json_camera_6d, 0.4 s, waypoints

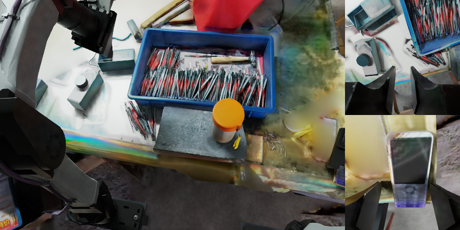R 458 142 644, 17 16 97, 92 33 -22, 76. L -173 -165 626, 30 2 95, 87 40 -28, 24. Camera 693, -8 -43 -90
{"right": {"position": [0.458, 0.142, 0.644], "rotation": [0.359, -0.929, 0.091, 0.917, 0.333, -0.218], "gripper": 0.076}, "left": {"position": [-0.173, -0.165, 0.626], "rotation": [0.387, -0.916, -0.103, 0.872, 0.400, -0.282], "gripper": 0.024}}

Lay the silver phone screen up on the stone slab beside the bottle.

{"right": {"position": [0.466, 0.135, 0.646], "rotation": [0.330, -0.942, 0.059, 0.924, 0.309, -0.225], "gripper": 0.020}, "left": {"position": [-0.173, -0.166, 0.625], "rotation": [0.399, -0.912, -0.101, 0.867, 0.410, -0.282], "gripper": 0.024}}
